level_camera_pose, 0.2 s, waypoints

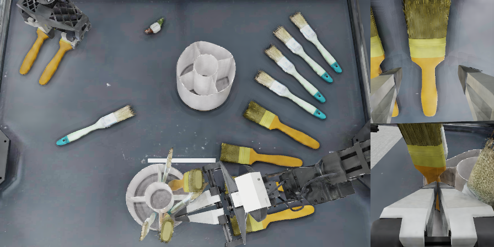R -6 710 29, -96 13 -26, -26 0 96, 0. L -283 778 427, -5 99 -13, 90 -1 -44, 57. Camera 822, 0 96 28, 100 0 0
R498677257404513474474500596000 L429694357495599487590499456057

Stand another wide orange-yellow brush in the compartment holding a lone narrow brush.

R501684258406521474474500596000 L430695358494599487591500458058
